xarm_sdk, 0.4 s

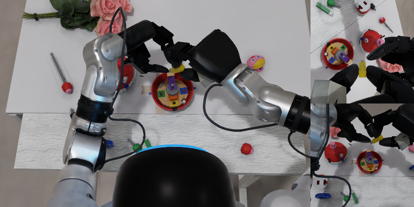R 316 -15 203, 21 58 -79, 47 65 60, 9, tips -7 70 124, -11 87 122, -48 36 55. L 330 11 191, -49 -72 -50, 86 -49 -15, 18, tips 17 72 123, 17 95 127, 51 47 52. Camera -1 2 845, 35 5 -93, -1 -100 -6
right.set_servo_cartesian([316.4, -15.2, 202.6, 142.8, -7.9, 150.2])
right.set_gripper_position(83)
right.move_thumb(-7.2, 69.8, 124.0)
right.move_index(-11.3, 86.9, 121.7)
right.move_middle(-47.5, 36.4, 55.3)
left.set_servo_cartesian([329.7, 10.8, 190.8, -163.1, 58.7, 75.1])
left.set_gripper_position(160)
left.move_thumb(17.1, 71.8, 122.6)
left.move_index(16.8, 95.3, 127.2)
left.move_middle(51.4, 46.8, 52.0)

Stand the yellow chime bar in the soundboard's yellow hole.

right.set_servo_cartesian([316.6, -15.5, 202.4, 142.8, -7.9, 150.2])
right.set_gripper_position(0)
right.move_index(-11.3, 87.0, 121.7)
left.set_servo_cartesian([338.3, 22.5, 200.1, -163.7, 59.1, 74.6])
left.set_gripper_position(215)
left.move_thumb(17.0, 72.0, 122.6)
left.move_index(16.8, 95.2, 127.2)
